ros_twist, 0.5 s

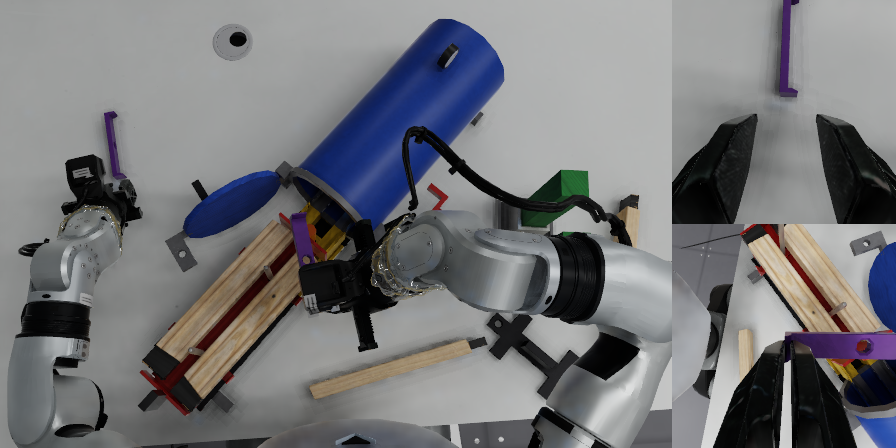R 188 24 222, -12 58 -80, 98 18 -2, 3. L 366 302 49, 62 14 -77, 21 -98 -1, 36. Camera 123 12 839, 23 -1 -97, -4 -100 0

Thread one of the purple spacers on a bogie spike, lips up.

right_twist: {linear: {x: -0.065, y: 0.113, z: -0.018}, angular: {x: -0.16, y: -0.12, z: 0.67}}
right_gripper: {position: 0.000}
left_twist: {linear: {x: 0.000, y: 0.000, z: 0.000}, angular: {x: 0.00, y: 0.00, z: 0.00}}
left_gripper: {position: 0.036}
